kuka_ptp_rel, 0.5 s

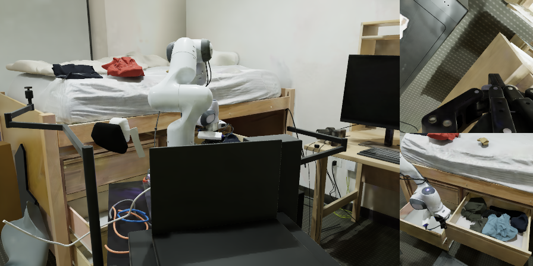R joints -19 42 -7 -122 30 173 -25, 507 -296 -452, 15 -9 -99, 50 86 0, 1. Camera -1263 260 133, 94 -25 -24, -26 -97 0

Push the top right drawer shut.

PTP_REL {A1 2.53, A2 1.35, A3 -0.58, A4 2.59, A5 -0.44, A6 -0.50, A7 0.82}
GRIP(0.1)
